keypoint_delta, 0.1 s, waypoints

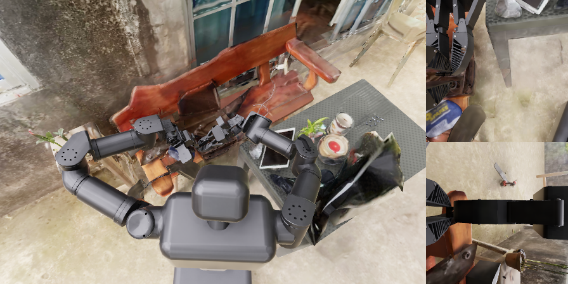R -49 1068 561, -82 42 -38, -42 -1 91, 13. L -72 1046 550, 38 91 18, -82 42 -39, 12. Camera 1223, 1 87 49, 100 -1 0

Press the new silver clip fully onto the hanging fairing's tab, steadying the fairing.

R499500499495501512506501488 L501499500511495505491505496
